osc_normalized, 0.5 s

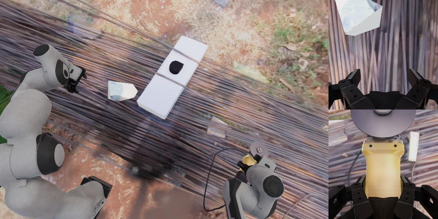R 479 -389 276, 19 -7 -98, -22 -98 3, 54. L 519 614 284, 0 -10 -100, -100 -4 1, 85. Camera 334 6 1292, 24 11 -96, 42 -91 0

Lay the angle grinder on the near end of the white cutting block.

[0.115, 0.329, 0.040, 0.010, -0.017, 0.227, 0.67, 0.000, 0.000, 0.000, 0.000, 0.000, 0.000, -0.99]
